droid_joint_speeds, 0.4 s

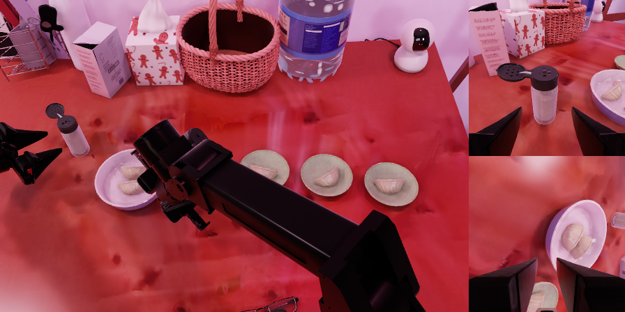R joints 47 143 127 -39 -2 88, 401 163 65, 34 44 -83, 52 65 55, 23. L joints 27 130 83 -3 63 46, 510 403 69, 68 -65 -35, -69 -72 1, 59. Camera 8 -18 708, 60 6 -79, 6 -100 -3

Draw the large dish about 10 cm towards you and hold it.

[-0.01, 0.28, 0.32, -0.04, 0.00, -0.01, 0.75, 0.00, 0.00, 0.00, 0.00, 0.00, 0.00, 0.34]
